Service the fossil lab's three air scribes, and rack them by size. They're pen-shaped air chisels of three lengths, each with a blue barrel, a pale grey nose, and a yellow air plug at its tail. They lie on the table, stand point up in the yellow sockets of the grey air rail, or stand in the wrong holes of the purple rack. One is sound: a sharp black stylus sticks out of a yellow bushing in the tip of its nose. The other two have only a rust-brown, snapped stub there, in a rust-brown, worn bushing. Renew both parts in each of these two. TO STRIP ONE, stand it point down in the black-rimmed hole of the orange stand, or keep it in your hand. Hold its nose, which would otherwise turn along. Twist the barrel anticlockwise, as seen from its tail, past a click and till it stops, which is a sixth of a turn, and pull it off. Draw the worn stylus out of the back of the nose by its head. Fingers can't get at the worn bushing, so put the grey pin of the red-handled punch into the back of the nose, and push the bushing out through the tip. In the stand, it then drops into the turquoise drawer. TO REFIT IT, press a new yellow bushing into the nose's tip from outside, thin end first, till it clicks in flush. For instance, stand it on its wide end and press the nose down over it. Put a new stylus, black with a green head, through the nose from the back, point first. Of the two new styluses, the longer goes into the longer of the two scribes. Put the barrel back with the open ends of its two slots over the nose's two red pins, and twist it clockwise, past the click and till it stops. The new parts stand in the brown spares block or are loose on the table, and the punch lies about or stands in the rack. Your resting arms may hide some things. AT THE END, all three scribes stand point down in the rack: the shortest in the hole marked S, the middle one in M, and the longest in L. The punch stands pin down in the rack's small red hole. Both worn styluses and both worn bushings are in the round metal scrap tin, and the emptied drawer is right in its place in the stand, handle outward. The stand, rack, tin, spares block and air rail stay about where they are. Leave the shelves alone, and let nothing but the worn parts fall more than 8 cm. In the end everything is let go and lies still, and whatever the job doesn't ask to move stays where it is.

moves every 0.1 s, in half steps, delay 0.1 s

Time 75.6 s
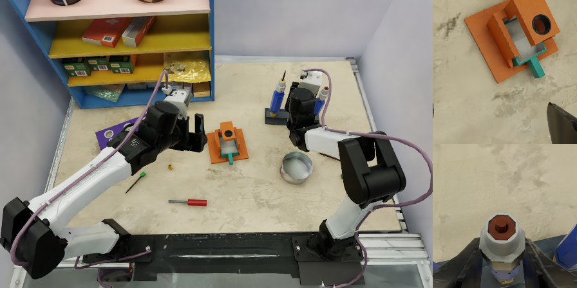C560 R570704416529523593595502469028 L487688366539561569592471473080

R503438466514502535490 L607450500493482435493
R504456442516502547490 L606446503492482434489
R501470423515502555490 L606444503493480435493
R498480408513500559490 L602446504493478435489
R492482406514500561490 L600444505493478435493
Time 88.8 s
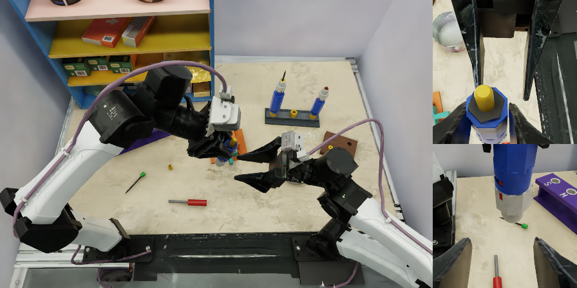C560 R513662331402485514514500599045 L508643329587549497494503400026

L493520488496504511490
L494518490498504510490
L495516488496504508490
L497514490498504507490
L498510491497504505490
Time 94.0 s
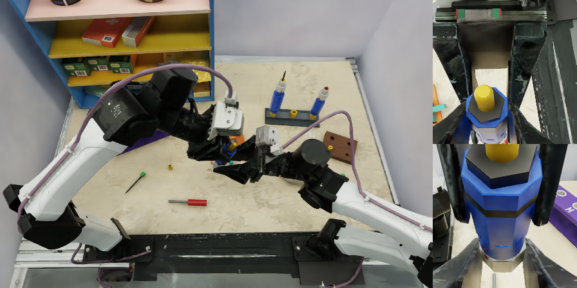C560 R501661333402485510511498599028 L507645327584554494492502400026

R502500499500498500473
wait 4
R499498498497508503490 L498500501504488499490
R500498500494516502490 L500500503507476499490
R501500502493526504490 L499500506510464497490
R502502506490534503490 L499502508510456497490
R506508516488540502490 L503508519510450497490
R508514525487544500490 L506514529509446498490
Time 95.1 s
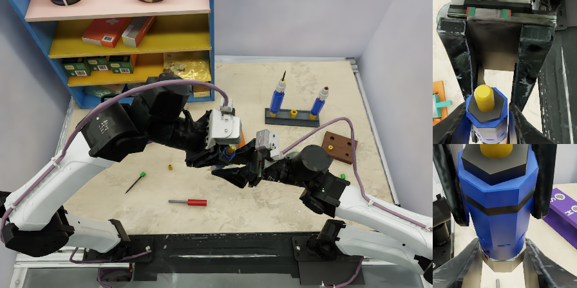C560 R500659331403483516516500599028 L506643324586551506502508400026

R510520528486546499490 L508518535509444498490
R512520529487546500490 L508518535509442498490
R513516528487546500490 L508516532509442498490
R515514527488546502490 L508512532510442497490
R515516527488546502490 L508514532510444497490
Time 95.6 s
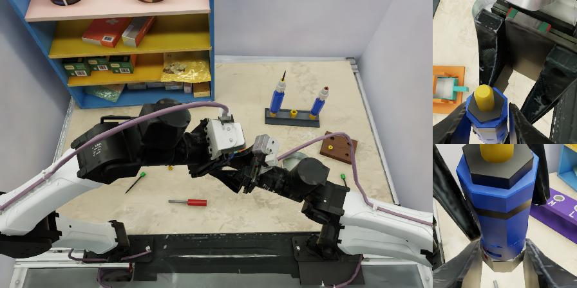C560 R499659330407485535534506594028 L506644325581549532528516405026

R515516527488546502490 L508514532510444494490
R515514527491536502490 L509512529508456494490
R512514524493526501490 L507512528505466496490
R512508521497518503490 L508510525502476496490
R512504514497512503490 L505516519500484500490
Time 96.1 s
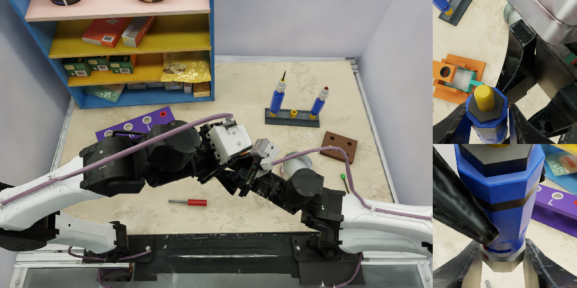C560 R500661332415487550549510586028 L508643327574545551547520414026

R509502511500510503490 L504522515500488503490
R509502508500508503490 L503524513498490504490
R508502506500506503490 L502526512499492506490
R505502503 L501524507499494506490
L501518504499496506490
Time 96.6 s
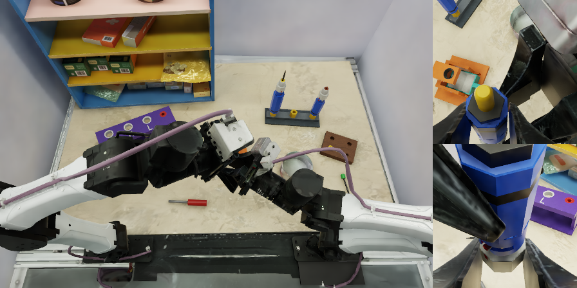C560 R501661333417487554553510584028 L509644328572543555552519417026

L498510501
R500492497 L498504501
R500490497
R499490496
R499490496
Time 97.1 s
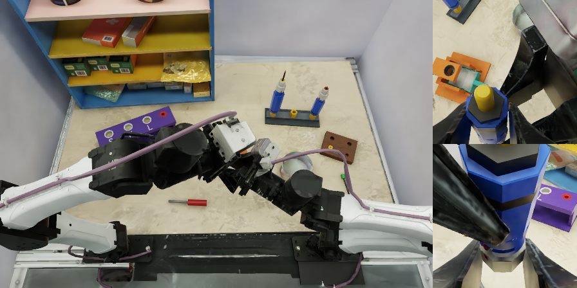C560 R501662334418488555554510583028 L509645329570544556553520417026

R499490496
R500490497
R500490497
R500490497
R502490499
R502490499
R502492499
R500492497
R499492498
R500492500 L497502500
R500494500 L497504500
R500494500 L497504500
R500494500 L497504500
R500496500 L497504500
R500496500 L497504500
R500496500 L497504500
L497504500
L497504500
L498504501
L498498501
L500492500
L503490500
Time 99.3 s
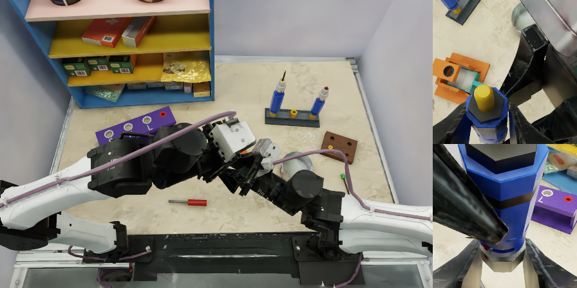C560 R501662333417487555554511584028 L509645328571544555552520417026

L503486500
L503484500
R500506503 L504482499
R500508503 L504480499
R498510501 L504476499
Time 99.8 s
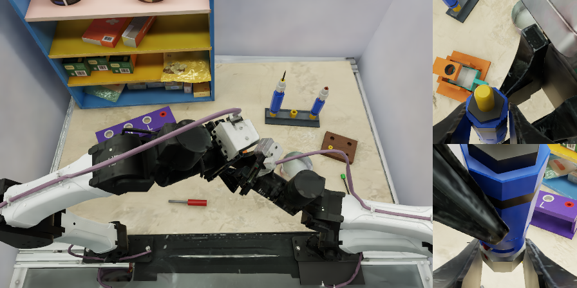C560 R501660333417484554553511584028 L510643328570547555552521417026

R498510501 L506472501
R498510501 L507466499502500493490
R498512501498502494490 L507462499502500490490
R498512501498502494490 L507460499501500489490
R500512503498502494490 L510454499503500487490
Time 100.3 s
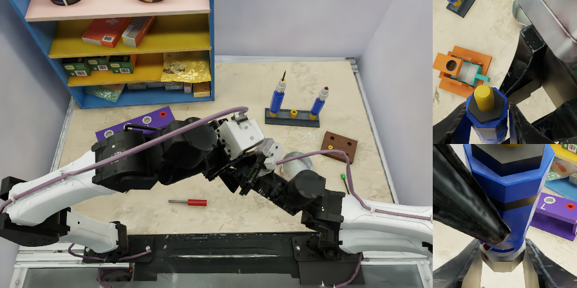C560 R501660333417484554552511584028 L510643328568550554550522417026

R500512503498502494490 L511450501503498485490
R501512504498502494490 L511446501504498483490
R500512503498502494490 L510452499503498482490
R500512503498502494490 L507456499503498482490
R500512503 L506460501502498483490
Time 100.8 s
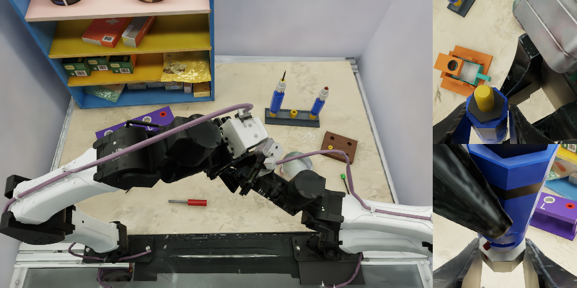C560 R501660333417485554553511584028 L511641328567551554550523417026

R498506501 L506462501502498483490
R496498498 L508460501503498482490
R496498498 L510462502503500482490
L510462502503500482490
L510466502502500483490
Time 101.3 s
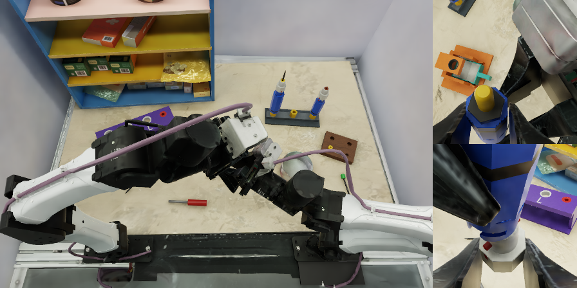C560 R501661334418487555554511583028 L510640328567551554550523417026

R497498497 L508470501503500485490
R497496497 L506476501503500487490
R499496496 L503486500501500492490
R499496496 L502494499
R500496497 L502504499
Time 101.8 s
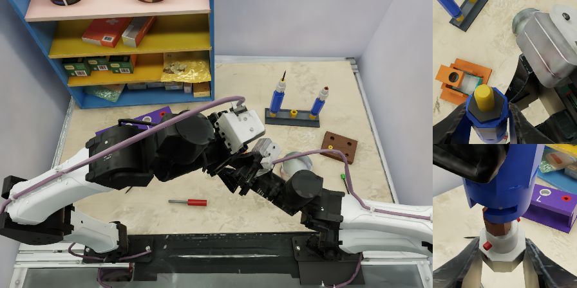C560 R501662334418487556555511583028 L511636328571544555552520417026

R499496498 L502510499
R499496498 L502510499
R500496500 L502510499
R500496500 L500510500
R500496500 L500510500
R500496500 L502510499
L500510500
L500510500
L500510500
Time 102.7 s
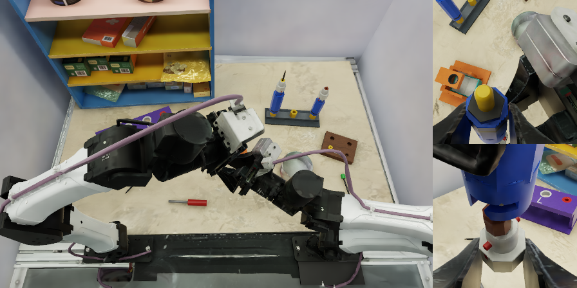C560 R501661334418487556554511583028 L511635328571544555553519417026

L500510500
L500508500
L500506500
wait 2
L500494516499500498490
L500484531498500494490
L499484558498500491490
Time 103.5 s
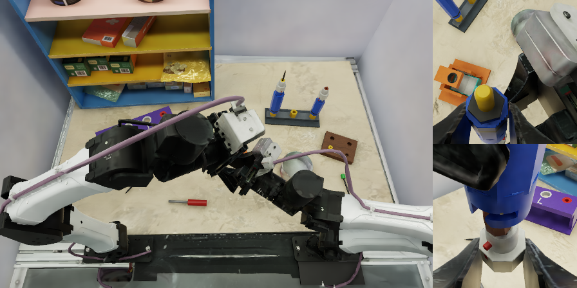C560 R501661334418486555554511583028 L511636328571544555552519417026

L500484581498500488490
L504482577501504486490
L513500572503508487490
L518520566504512489490
L518536568504514489490
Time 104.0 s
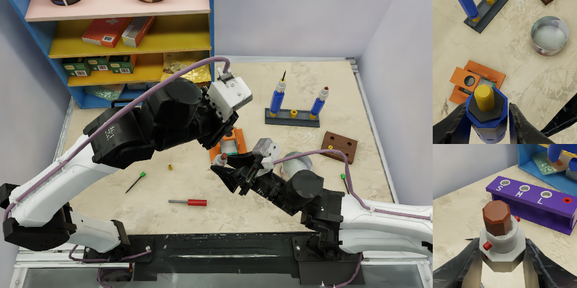C560 R501661334418486555554511583028 L508638344569544557558514420026

L515518552505512488490
L512504552509512482490
L514496551512512480490
L512510561512512480490
L505502553513508484490
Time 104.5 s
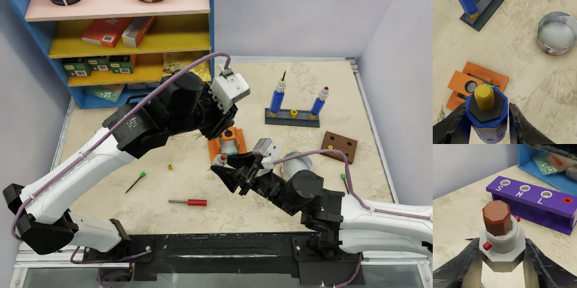C560 R501661334418486555554511583028 L509650355570546554557510418026

L508502550513510484490
L512500552514512483490
L511518564513510484490
L508516556511508488490
L513522557511508488490
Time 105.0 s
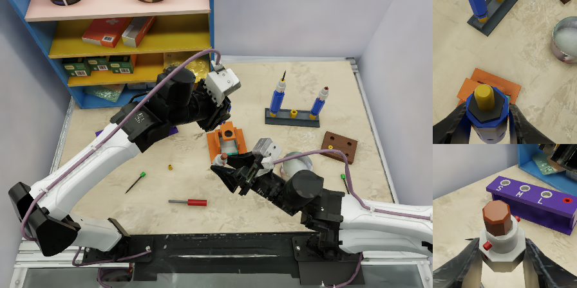C560 R501661334418486555554511583028 L507658365572543554557507418026

L516524557511510488490
L512536568511510488490
L509526558511508491490
L510528559512508490490
L512526555514510488490
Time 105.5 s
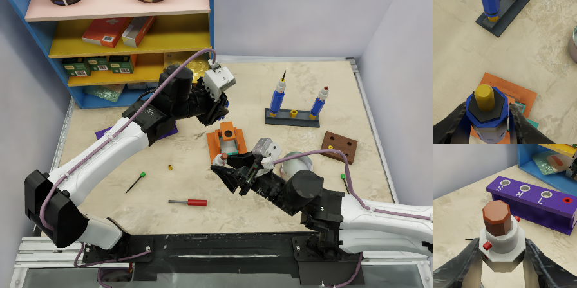C560 R501661334418486555554511583028 L506668376573542554558504418026

L511534564514510488490
L508528556512508490490
L506532557511506491490
L508530556512508490490
L507536565514508488490
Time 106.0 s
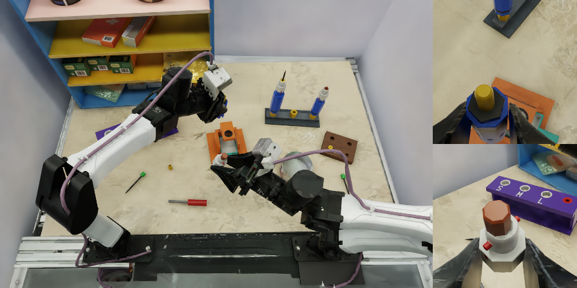C560 R501661334418486555554511583028 L507679385575540553557502418026

L504530554512508493490
L502536553512506493490
L507534552514508491490
L506540560514508488490
L504536551511508491490
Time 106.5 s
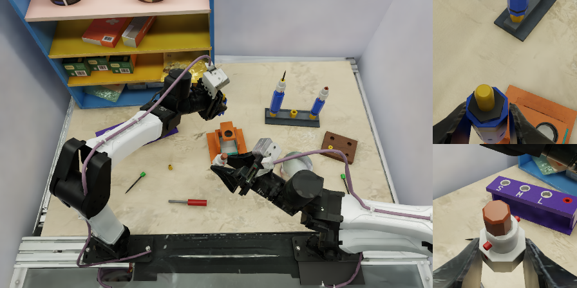C560 R501661334418486555554511583028 L506689394576537553557501418026

L500542547509506492490
L505540543512508493490
L506548547514508491490
L504542539512506493490
L499548540511506491490
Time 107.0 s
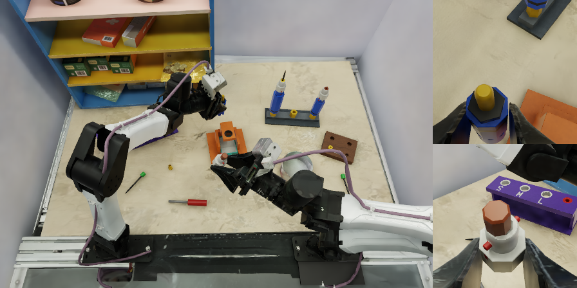C560 R501661334418486555554511583028 L506702402577536552556499417026

L499546540511506491490
L503532541512506490490
L501538538511506491490
L504532536512506490490
L506508529512506490490
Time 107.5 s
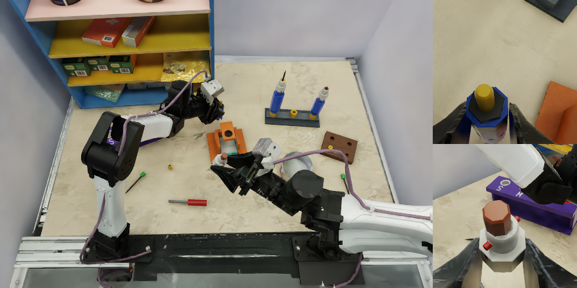C560 R501661334418486555554511583028 L505716408578535552556497417026

L505504527512506490490
L505500527511504488490
L505490525512504490490
L505498522509504489490
L505498519508504491490
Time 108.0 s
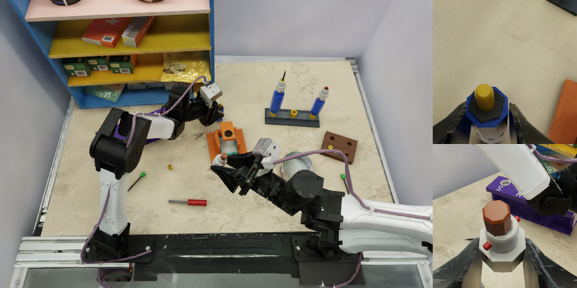C560 R501661334418486555554511583028 L505722410579533552556497417026

L505490519508504491490
L503494516506504492490
L503494516508504494490
L503492516509504492490
L503498513508504494490
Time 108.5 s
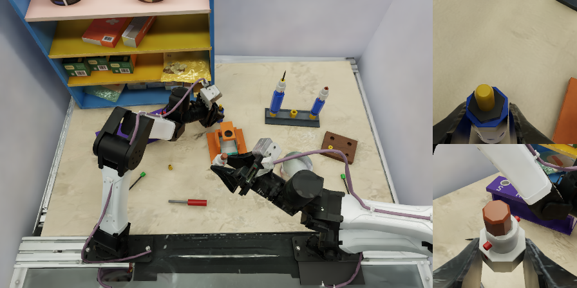C560 R501661334418486555554511583028 L505725411580531552555497417026

L502504512506502495490
L501508510505502496490
L499508508
L498508507
L497508505
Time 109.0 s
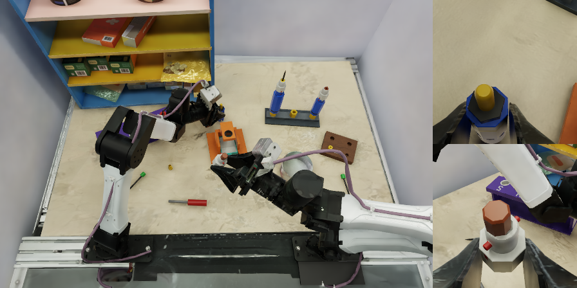C560 R501661334418486555554511583028 L506725412581528552555499416026

L498508504
L498508504
L497508503
L497508503
L497508503
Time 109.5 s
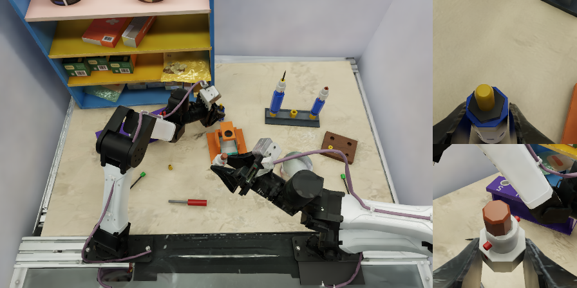C560 R501661334418486555554511583028 L506725412582526552554499416026

L497508503
L498508501
L497508500
L497508500
L497508500
L497508500
L499508498
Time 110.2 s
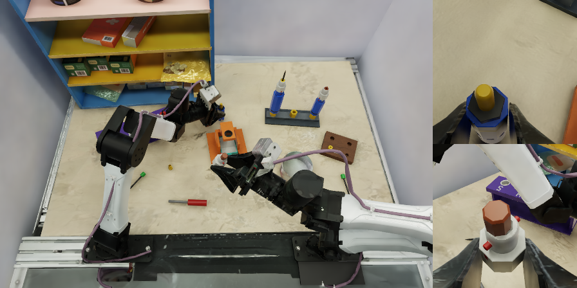C560 R501661334418486555554511583028 L506725413582526551553499416026

L499506498
L497506497
L497506497
L497506497
L497506497
L497506497
L497506497
L497506497
L499506498
L497506497
L497506497497500500520
L499506498497500500520
L499506498498500501519
L504486502506502498500
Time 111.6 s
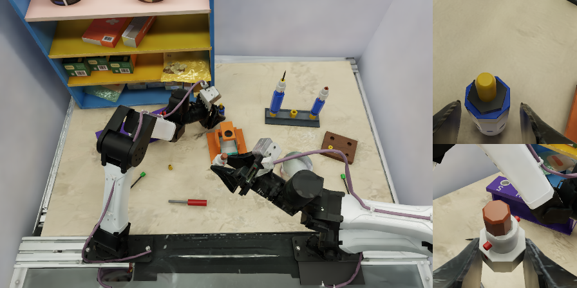C560 R501661334418486555554511583028 L505729412580531551555496417044

L509464505513504494500
L512458508515504493500
L512458508515504493500
R514526507501496494490 L501456502515504493500
R527552517498492488490 L491456495512504493500
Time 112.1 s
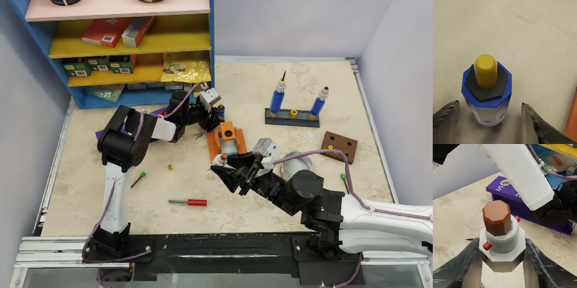C560 R501661333418486555554511583028 L504730412579532551556495417045

R530560517498490486490 L488462492510504494500
R534588516496486480490 L481456493509504495500
R527606504495478475490 L479448494512502495500
R528622503493474472490 L477448488512504495500
R522600498492478478490 L484452490512504495500
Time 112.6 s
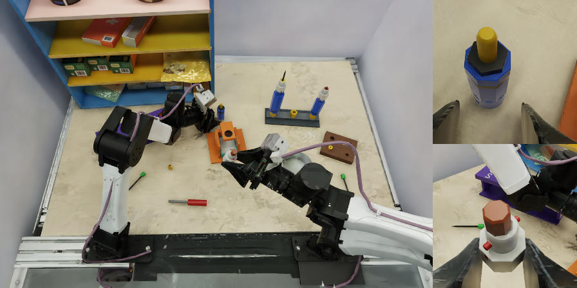C560 R508668339416491553553508585028 L501730409580532551556494417045

R520594493493476480490 L487452490512508498500
R522592492496474480490 L485452489510512502500
R530606498495474478490 L483450483508514504500
R526588499496480480490 L487456485505512503500
R523588494496476480490 L490454472502516506500
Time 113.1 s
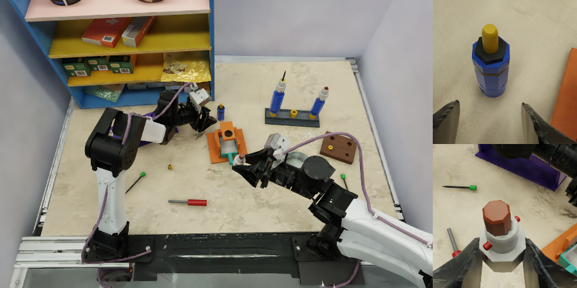C560 R515682344412502547547507588028 L497724408581530550554497416045

R522590492498474478490 L492454460499518508500
R531610500498474476490 L489446449496522511500
R527596498498480478490 L491452458499518508500
R511562485500480487490 L495446450498520510500
R498528478505484496490 L498446442496522511500
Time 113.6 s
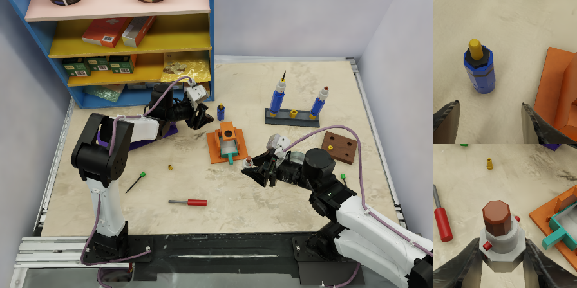C560 R521695347410514540541506591028 L495715403584532545547500412045

R496520480503486497490 L501436429495524512500
R498520486503492497490 L504438442496520508500
R501522489502494496490 L505432441498522507494
R501522492 L510434434496522508494
R501514494 L513430424495526509495
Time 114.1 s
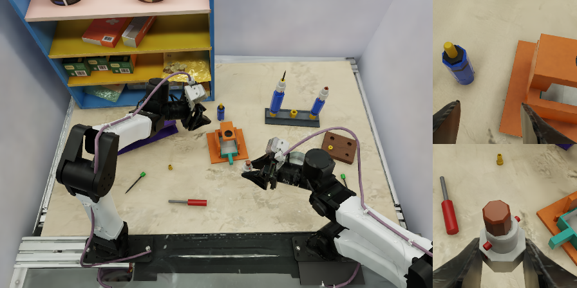C560 R521697345407514535536504593028 L493706394585537537540501408042

R499506498 L514434436498522507500
L519430432499524506500
L518434428498524507500
L520434415496526508500
L519438429498522507500
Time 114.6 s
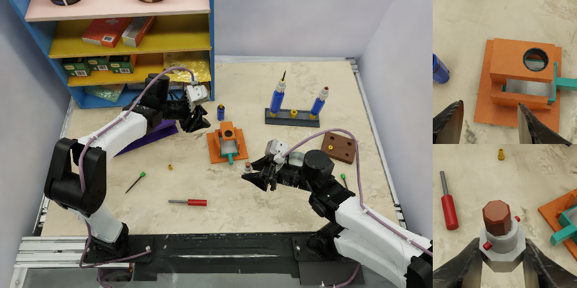C560 R521698344407515535535503593028 L494697384586542528530501405039

L519434426498522504495
L518438422497522505495
L519436411495526507500
L518442425497522505500
L520440424498524504500
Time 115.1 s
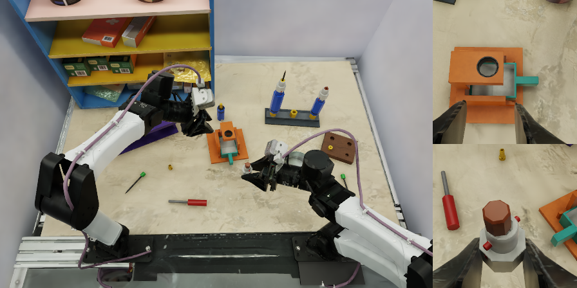C560 R521698344407515534535503594028 L497688373587546519520501402035

L520444418497524505500
L526444406495526507500
L520450421497522505500
L522456417498524507500
L521468420498526507500
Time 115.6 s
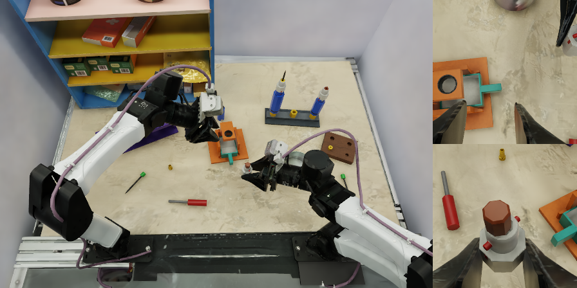C560 R521698344407515534535503594028 L501679361587549508508501400035

L526474416496528508500
L523476424498524507500
L520482439498522507500
L518490453499520506500
L516494463499520506500
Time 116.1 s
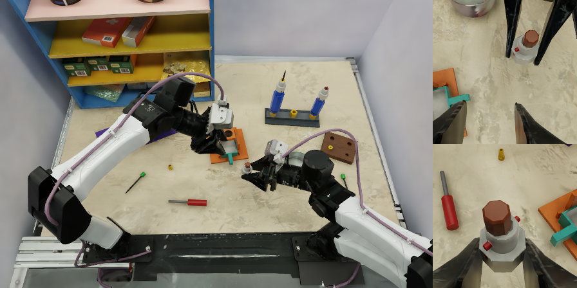C560 R521698344407515535535503593028 L506677349585552495494499400035

L517500470499518506500
L515504474497516505500
L515508474497516505500
L515506474497516505500
L516504476498516504500
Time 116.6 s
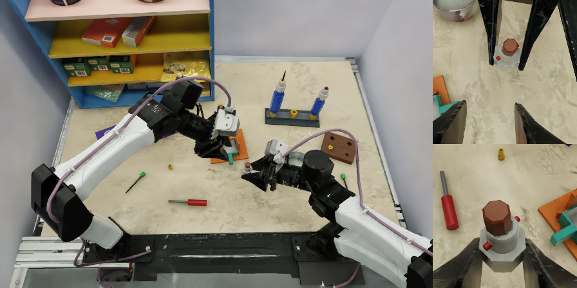C560 R521698344407515535535503593028 L508678345584554489487500401035

L515500477497514503500
L510500481497512503500
L507496486496508501500
L505494488496508501500
L505494488496508501500
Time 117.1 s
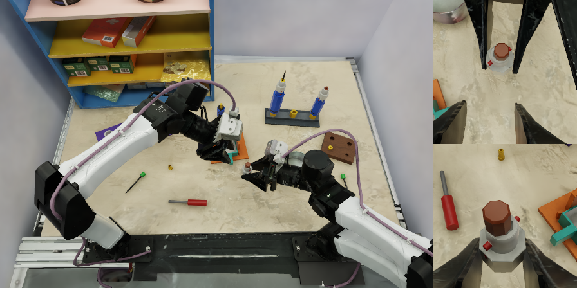C560 R521698344407515535535503593028 L509679344582555486483500401035

L505494488496508501500
L505496488496506501500
L504498486497506500500
L502500490
L502498496
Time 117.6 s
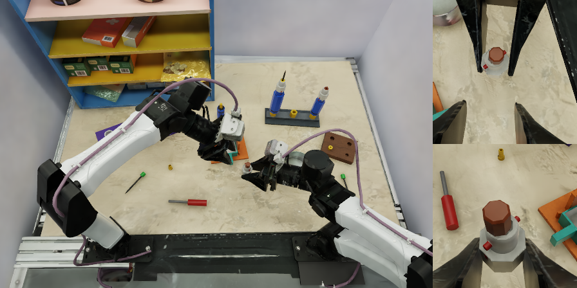C560 R521698344407515535535503593028 L510678343582555483481499402035

hold
hold
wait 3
L520504499
L536506496499498498500
L541506497
